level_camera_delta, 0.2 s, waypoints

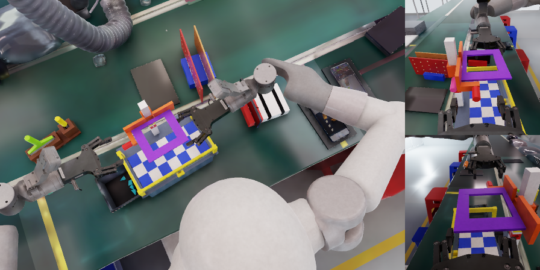R -49 805 254, -84 18 -52, -53 -1 85, 65. L -235 783 191, 82 26 51, 53 -1 -85, 63. Camera 1037, 0 96 29, 100 0 0

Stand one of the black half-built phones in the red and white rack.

R509503505500500500501 L490492491500500500505
